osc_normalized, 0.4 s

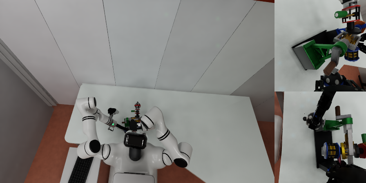R 312 -31 147, 41 8 -91, 90 12 42, 9. L 240 90 106, -8 -66 -75, -31 -70 65, 50. Camera -161 6 1423, 51 2 -86, 8 -100 3

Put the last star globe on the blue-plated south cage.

[0.000, 0.000, 0.000, 0.000, 0.000, 0.000, 1.00, -0.008, -0.134, 0.035, -0.223, 0.055, 0.108, 0.69]
